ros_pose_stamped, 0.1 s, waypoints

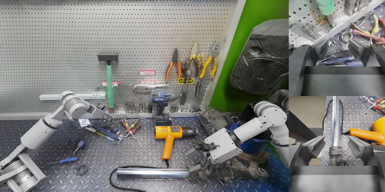R 428 -197 111, 1 62 -78, 100 0 1, 60. L 747 233 85, 55 -22 -81, -53 -83 -14, 51. Base. Camera 103 -1 681, 83 0 -56, 0 -100 0
right_pose: {position: {x: 0.4285, y: -0.1969, z: 0.1115}, orientation: {x: -0.668, y: -0.667, z: -0.238, w: 0.230}}
right_gripper: {position: 0.0595}
left_pose: {position: {x: 0.7475, y: 0.2335, z: 0.0848}, orientation: {x: 0.907, y: -0.286, z: 0.308, w: 0.022}}
left_gripper: {position: 0.0512}
base: {forward: 0.0000, left: 0.0000, turn_left: 0.000}

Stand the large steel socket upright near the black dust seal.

right_pose: {position: {x: 0.4286, y: -0.1969, z: 0.1116}, orientation: {x: -0.666, y: -0.668, z: -0.238, w: 0.231}}
right_gripper: {position: 0.0600}
left_pose: {position: {x: 0.7524, y: 0.2184, z: 0.0598}, orientation: {x: 0.853, y: -0.397, z: 0.313, w: 0.130}}
left_gripper: {position: 0.0532}
